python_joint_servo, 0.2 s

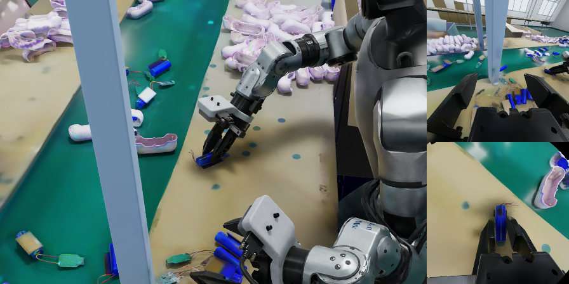R joints -37 -43 30 -12 40 52 12, 298 -87 17, 46 46 -76, 70 -72 -1, 18. L joints -6 23 67 -37 -4 60 -82, 218 289 168, 90 -33 -27, -32 -94 9, 82. Camera 127 783 721, 15 -78 -60, -98 -19 0
right.servo_j([-0.645, -0.748, 0.530, -0.207, 0.702, 0.909, 0.208])
right.gripper.move(0.018)
left.servo_j([-0.112, 0.405, 1.161, -0.644, -0.075, 1.039, -1.432])
left.gripper.move(0.082)

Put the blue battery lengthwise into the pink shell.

right.servo_j([-0.643, -0.744, 0.513, -0.220, 0.718, 0.929, 0.192])
right.gripper.move(0.010)
